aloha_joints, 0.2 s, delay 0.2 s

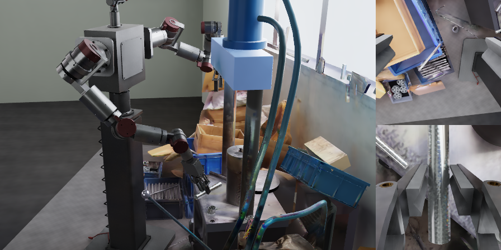R joints 134 -92 -121 -35 35 49 -39, 415 -64 57, 27 35 -90, 92 -38 13, 23. L joints 36 48 -66 -114 -79 129 -70, 323 459 408, 2 -2 -100, 1 -100 2, 82. Camera 936 -1740 1029, -32 88 -34, 94 34 0
[0.621, 0.831, -1.151, -1.997, -1.380, 2.254, -1.213, 0.99, 2.347, -1.604, -2.117, -0.613, 0.602, 0.863, -0.686, 0.28]

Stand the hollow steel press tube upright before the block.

[0.621, 0.831, -1.151, -1.997, -1.380, 2.254, -1.213, 0.99, 2.279, -1.547, -2.172, -0.765, 0.805, 0.797, -0.645, 0.00]
